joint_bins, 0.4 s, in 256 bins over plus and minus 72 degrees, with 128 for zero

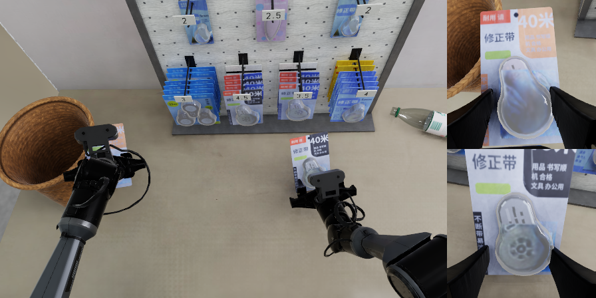R joints 36 109 -34 27 -37 -11, 376 -126 73, 81 19 -56, 24 -97 1, 68. L joints -4 74 -64 29 58 -25, 322 366 257, 49 39 -78, 33 -91 -25, 64. Camera 4 -2 927, 48 13 -87, 8 -99 -11

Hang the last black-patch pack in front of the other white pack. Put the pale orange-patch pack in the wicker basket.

136 144 111 142 105 121 69 163 146 98 103 132 155 57
